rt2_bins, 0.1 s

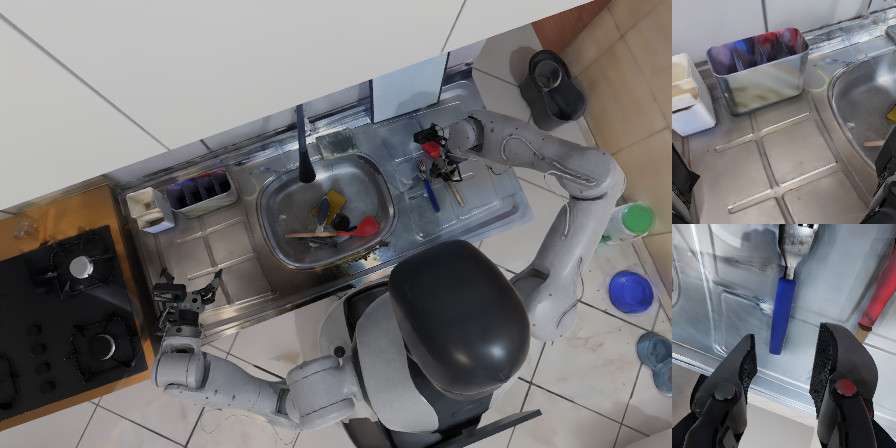R 387 -263 57, -18 27 -95, 12 -95 -29, 36. L 352 453 271, 90 -34 -28, -36 -93 -2, 121. Camera 194 137 1345, 13 -5 -99, -35 -94 0

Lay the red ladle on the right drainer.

0 126 140 126 130 125 139 176 128 128 128 128 128 128 0
